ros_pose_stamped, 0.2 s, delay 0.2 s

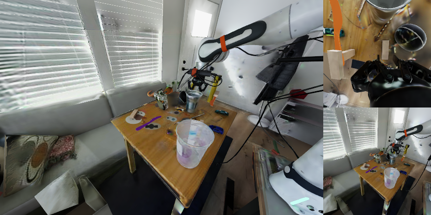R 566 -205 55, -2 14 -99, 100 9 0, 48. Camera 392 505 371, 47 -70 -54, -83 -56 1
pose: {position: {x: 0.5660, y: -0.2046, z: 0.0551}, orientation: {x: -0.671, y: -0.738, z: -0.046, w: 0.054}}
gripper: {position: 0.0480}

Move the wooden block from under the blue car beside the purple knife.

pose: {position: {x: 0.5680, y: -0.2016, z: 0.0318}, orientation: {x: -0.671, y: -0.738, z: -0.046, w: 0.055}}
gripper: {position: 0.0469}
